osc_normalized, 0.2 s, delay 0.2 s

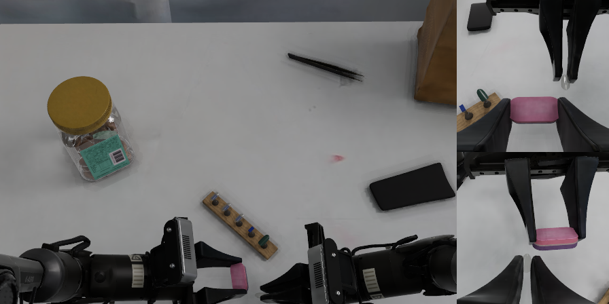R 210 18 81, -7 89 -45, 100 8 1, 6. L 230 71 79, 18 -86 -48, -98 -18 -4, 36. Camera -15 21 881, 48 7 -87, 5 -100 -5

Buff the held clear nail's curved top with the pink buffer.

[0.000, 0.000, 0.000, 0.000, 0.000, 0.000, 0.92, 0.048, 0.014, -0.092, 0.083, 0.038, 0.069, 0.33]
